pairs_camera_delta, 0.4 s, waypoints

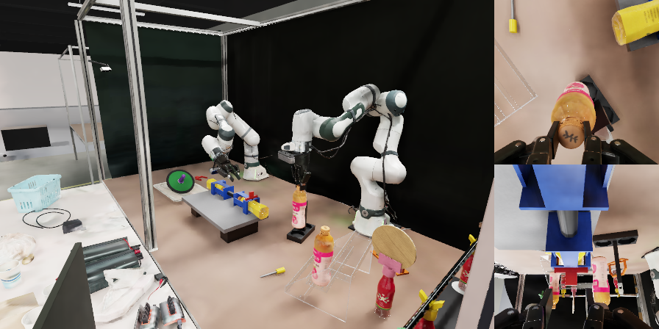R -65 76 1538, 54 65 -53, 79 -18 59, 39. L 248 103 1301, 2 96 28, -35 -26 90, 30. Camera 755, 0 -96 -28

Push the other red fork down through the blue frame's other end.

R: position x=-21 y=-26 z=+51 rotation rx=+1.1 ry=-1.4 rz=+1.4 grip=+1 | L: position x=-1 y=+15 z=+21 rotation rx=+0.1 ry=-2.2 rz=+0.5 grip=-30
